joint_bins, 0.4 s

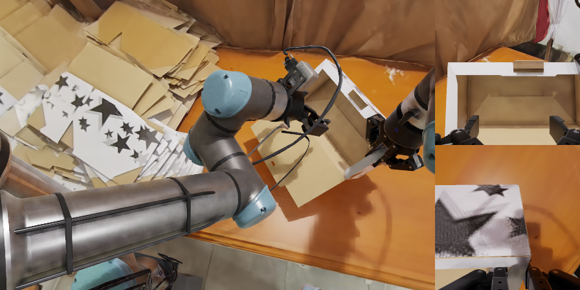R joints 77 -105 121 -105 -89 -139, 386 -230 213, -1 2 -100, -81 -58 0, 21. L joints 40 -87 128 -180 -92 -176, 475 -86 249, 46 -60 -65, -80 -59 -3, 88. Camera 75 13 772, 44 19 -88, 22 -97 -10

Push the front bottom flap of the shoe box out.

128 128 128 128 128 128 1 128 143 122 118 128 128 255
